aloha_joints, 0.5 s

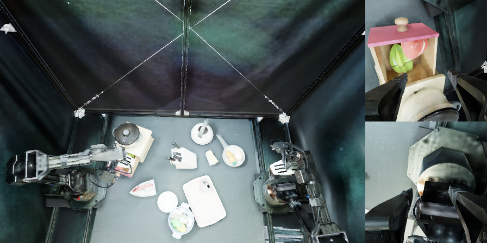R joints -82 -58 52 8 101 -2, 42 -432 171, -12 11 -99, 21 -97 -14, 50. L joints 16 -20 37 15 87 121, 117 302 154, 18 30 -94, 28 90 34, 59. Camera -211 10 1227, 44 -1 -90, 2 -100 2
[0.283, -0.347, 0.640, 0.267, 1.518, 2.118, 0.99, -1.425, -1.004, 0.905, 0.147, 1.768, -0.038, 0.84]

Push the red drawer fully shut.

[0.278, -0.351, 0.631, 0.266, 1.511, 2.140, 1.00, -1.425, -1.004, 0.905, 0.147, 1.768, -0.038, 0.83]
